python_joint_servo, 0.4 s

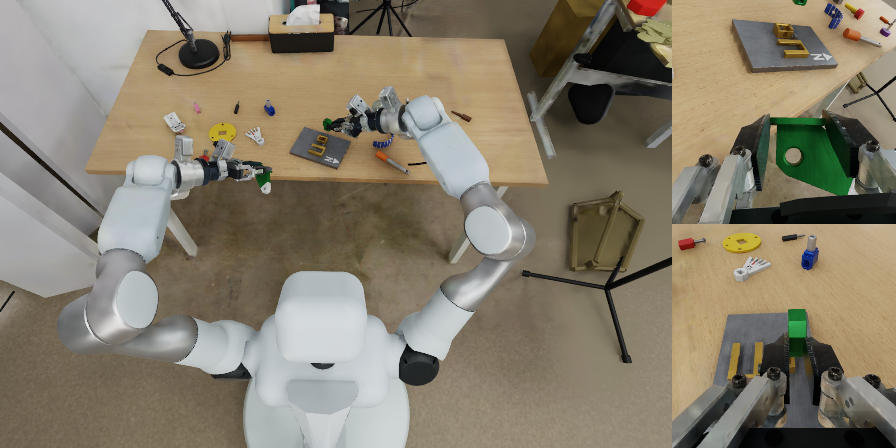R joints -97 -65 63 72 123 -17 -48, 630 -8 84, 37 78 -50, 91 -42 0, 12. L joints 62 69 -16 -101 -145 21 60, 485 177 72, 48 -72 -50, -64 -68 36, 40. Camera -131 -18 877, 48 -1 -88, 0 -100 1
right.servo_j([-1.685, -1.134, 1.099, 1.248, 2.143, -0.299, -0.841])
right.gripper.move(0.012)
left.servo_j([1.079, 1.201, -0.281, -1.766, -2.524, 0.366, 1.045])
left.gripper.move(0.040)

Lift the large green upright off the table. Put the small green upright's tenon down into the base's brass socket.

right.servo_j([-1.727, -1.154, 1.133, 1.225, 2.128, -0.287, -0.862])
right.gripper.move(0.000)
left.gripper.move(0.028)
